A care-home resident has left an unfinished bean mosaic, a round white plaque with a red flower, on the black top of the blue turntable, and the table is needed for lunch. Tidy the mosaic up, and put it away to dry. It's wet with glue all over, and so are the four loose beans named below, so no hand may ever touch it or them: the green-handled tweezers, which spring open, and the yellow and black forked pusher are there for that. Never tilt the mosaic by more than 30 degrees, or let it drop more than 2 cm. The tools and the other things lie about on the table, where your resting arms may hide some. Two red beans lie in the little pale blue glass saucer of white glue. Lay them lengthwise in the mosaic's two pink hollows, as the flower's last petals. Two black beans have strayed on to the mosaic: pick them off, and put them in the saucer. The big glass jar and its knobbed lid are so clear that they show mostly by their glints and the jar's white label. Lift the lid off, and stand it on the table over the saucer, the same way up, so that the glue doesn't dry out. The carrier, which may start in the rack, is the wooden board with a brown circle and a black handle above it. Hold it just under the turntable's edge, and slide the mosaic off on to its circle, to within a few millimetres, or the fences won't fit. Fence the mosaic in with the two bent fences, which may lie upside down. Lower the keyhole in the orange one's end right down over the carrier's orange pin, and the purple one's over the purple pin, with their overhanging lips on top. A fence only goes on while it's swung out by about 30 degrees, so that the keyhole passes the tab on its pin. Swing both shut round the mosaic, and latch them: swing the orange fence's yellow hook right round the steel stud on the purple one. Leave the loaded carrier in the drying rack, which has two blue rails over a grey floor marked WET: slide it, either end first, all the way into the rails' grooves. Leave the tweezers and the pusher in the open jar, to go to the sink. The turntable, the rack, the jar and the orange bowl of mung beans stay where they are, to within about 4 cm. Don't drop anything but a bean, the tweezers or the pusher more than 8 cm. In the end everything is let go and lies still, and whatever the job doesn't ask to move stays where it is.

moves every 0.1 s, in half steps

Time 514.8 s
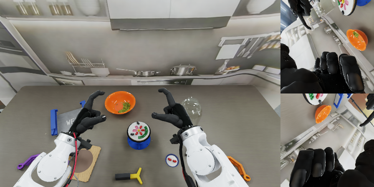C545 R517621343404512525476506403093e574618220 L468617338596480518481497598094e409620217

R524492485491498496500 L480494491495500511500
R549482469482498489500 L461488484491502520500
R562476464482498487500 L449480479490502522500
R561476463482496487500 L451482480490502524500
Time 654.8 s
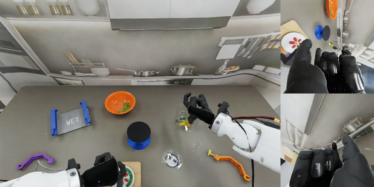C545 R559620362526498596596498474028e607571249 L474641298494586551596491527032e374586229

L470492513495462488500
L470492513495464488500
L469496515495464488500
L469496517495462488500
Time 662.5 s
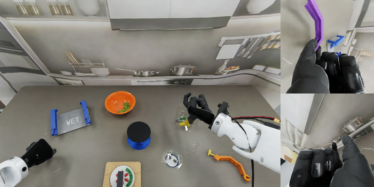C545 R559620362526498596596498474028e607571249 L396666318464591522551500586009e370579217

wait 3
R499476498491494512500 L524486502485494492495
R497452497482488524500 L549474504473488485495
R498426500483488529500 L567456514473490483495
R496426499485488527500 L567456512473488483495
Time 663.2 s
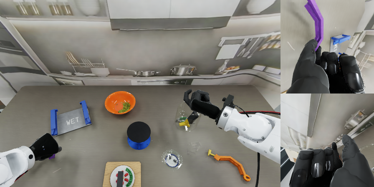C545 R558613361518516597597511480028e609568247 L404662318472596500544513589009e371581220

R489436493485486527500 L567456514473488483495
R486446488483486529500 L566456516474488481495
R478456482483486529500 L564458516474488481495
R474464479483486529500 L565460514473490483495
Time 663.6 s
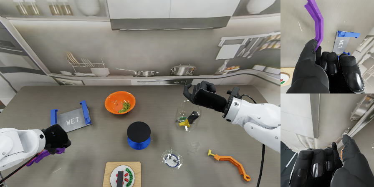C545 R554604358503532595595530487028e611565245 L417654319486596476538527588009e376590227

R467474473483486529500 L563462513473488483495
R464480469483486527500 L562462515471488483495
R460488463481486528500 L562464515471488483495
R458494461481486528500 L560462515473488483495
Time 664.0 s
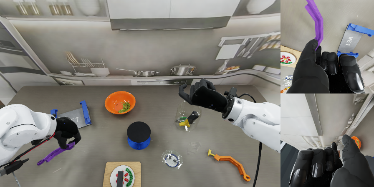C545 R546600351485543589587548491028e611565243 L430647320500589455534542584007e383597238

R454496460481486528500 L561464513471486483500
R452500459479486528500 L561464513471486483500
R451500457479484528500 L561466513471488483500
R451500457481484528500 L561466511471488483496
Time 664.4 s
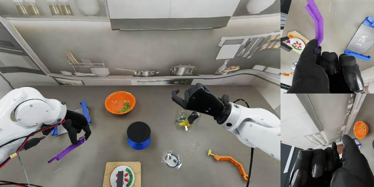C545 R537600343467551580576564491028e611566243 L442640321516576437533556576007e392600250

R449500457481484528500 L561466511469486482496e526484560
R447502456480486530500 L561466511469486482496e521474559
R449502457480486530500 L555468511470488487496
R447502456479484528500 L560468509471488485496
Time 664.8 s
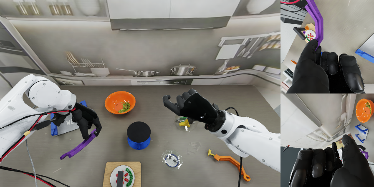C545 R527600335448552568562577488028e610569244 L455633322532557424534568565007e398597261

R449500457479484528500 L562468507469488482496
R449498457480484530500e492530500 L560468507469488484496e521472542
R449502457480484530500e489532501 L562468509469486484496e515466541
R449502457478486530500 L553472511470486487496
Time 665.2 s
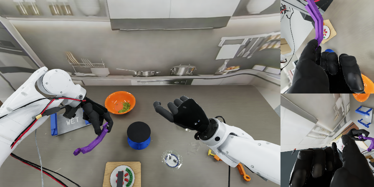C545 R517600326431548554546587482028e608574245 L468626323545534418537577552007e403594269

R451504457479486528500 L558472508469486484496
R453506457480484530500 L562470507469488484496
R456512460480484530500 L562468507469488482496e524480529
R459520465479484528500 L560466507469486482496e517478525
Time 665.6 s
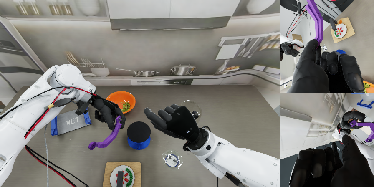C545 R508601319416538540529592473028e605580246 L481619323556508417544582537007e410592274

R468526471479486526500 L548478508472486489496
R476528480482490522500 L546480505476490488496
R485526486486492517500 L538482505482492489496
R492516492492494508500 L521490505491496496496e500484510
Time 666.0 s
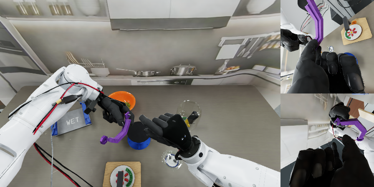C545 R504605315409529529518592465028e601587248 L489615324561490422549583528007e414591276

R495518497494496507500e487524493 L517492504491496496496e495480511
R497518497494496509500e485530492 L514496503490496498496
R499518498493496511500 L516496502490496498496
R500514500496496509500 L516494502493496496496
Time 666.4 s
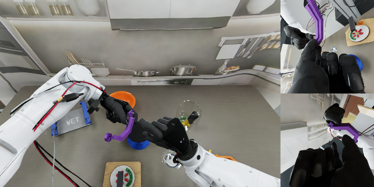C545 R503608314406525525514591461028e598591247 L492613324563484424550583523007e414589278

R500514502496498507500 L516494502495496497496
R500512502495498505500 L514494503495496497496e498488508
R498512500495498505500 L514494501493498496496e498484508
R498510500497498505500e488522489 L509500504494498501496
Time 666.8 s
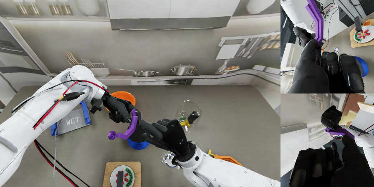C545 R503611314405522523511591459028e596593248 L495612324564478426552583520007e414588278

R499508498e493518488 L505502503
R503502503
hold
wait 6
R487508503503498505500
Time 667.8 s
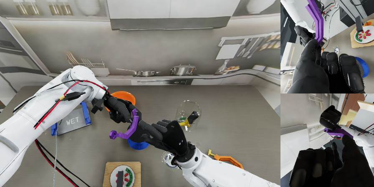C545 R503611314405520522510591459028e595596247 L495612325564477427552583520007e415588279

R473516508506498510500
R465514508504498507500
R469510507
R476504504e480524491
